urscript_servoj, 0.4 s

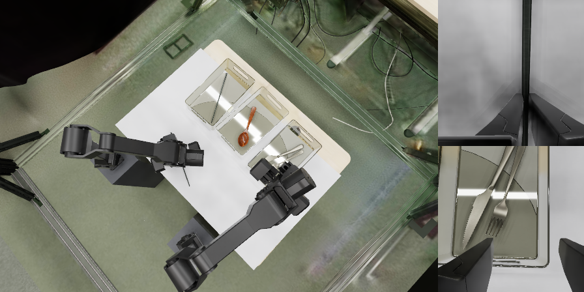R joints -9 90 83 -56 -4 -9, 377 -279 194, 46 0 -89, 0 -100 1, 43. L joints -48 99 55 -50 -8 -113, 195 46 13, 6 13 -99, 91 -42 0, 3. Camera 207 -166 983, 14 13 -98, 70 -71 0
servoj([-0.1639, 1.5743, 1.4504, -0.9725, -0.0760, -0.1510]) # right
rq_move(127) # right
servoj([-0.8346, 1.7194, 0.9672, -0.8701, -0.1350, -1.9798]) # left
rq_move(246) # left

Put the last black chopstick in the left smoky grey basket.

rq_move(123) # right
servoj([-0.8348, 1.6463, 1.0964, -1.0728, -0.1356, -1.9804]) # left
rq_move(255) # left
